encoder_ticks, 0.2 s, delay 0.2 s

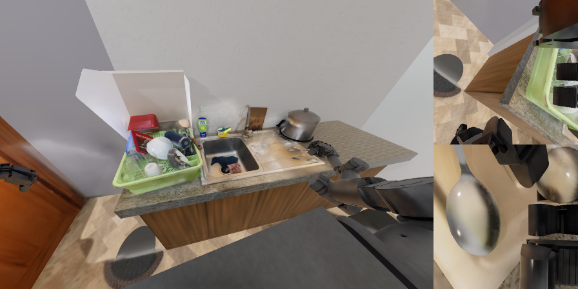R joints -61 63 -30 49 87 -27 95, 500 -878 22, 45 26 -86, -41 91 6, 0, tips -61 -87 115, -60 -96 120, -32 -93 95, -6 -90 64. L joints -138 -5 -49 63 -1 82 94, 437 532 253, 3 -27 -96, 83 -53 18, 68, tips -58 74 135, -70 147 128, -49 176 130, -11 105 32. Torso joints 64. Base. Head -18 36. Camera 51 -15 600, 77 -25 -58, -31 -95 0
1352,2762,1702,2601,3041,1738,3125,0,-61,-87,115,-60,-96,120,-32,-93,95,-6,-90,64,475,1988,1489,2761,2041,2977,3121,68,-58,74,135,-70,147,128,-49,176,130,-11,105,32,64,0,0,2048,1844,2456

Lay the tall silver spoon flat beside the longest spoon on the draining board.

1351,2761,1702,2599,3042,1738,3128,40,-60,-75,129,-63,-101,125,-37,-115,122,-6,-90,64,475,1988,1489,2761,2041,2977,3121,68,-58,74,135,-70,146,128,-49,176,130,-11,105,32,64,0,0,2048,1844,2456
